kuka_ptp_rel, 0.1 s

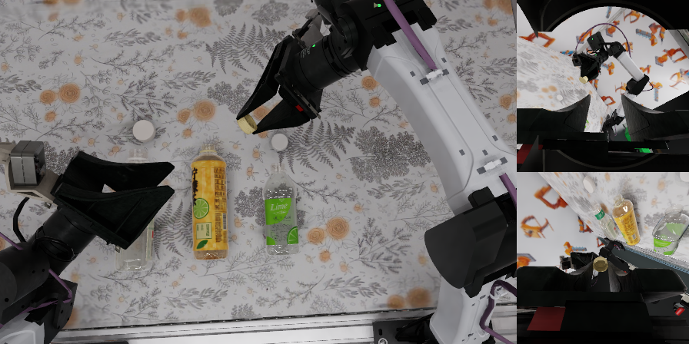R joints 20 125 118 -73 -48 54, 354 -25 201, -15 73 -67, -55 -62 -56, 29. L joints -19 69 15 74 30 -66, 263 95 263, 60 -75 30, -58 -15 80, 66. Camera 166 -17 777, 18 -2 -98, -7 -100 1

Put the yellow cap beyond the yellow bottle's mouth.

R: PTP_REL {A1 0.80, A2 -2.60, A3 -4.32, A4 5.69, A5 -1.85, A6 5.96}
R: GRIP(0.0)
L: PTP_REL {A1 -1.29, A2 1.95, A3 2.15, A4 -0.51, A5 -1.15, A6 0.43}
L: GRIP(66.4)
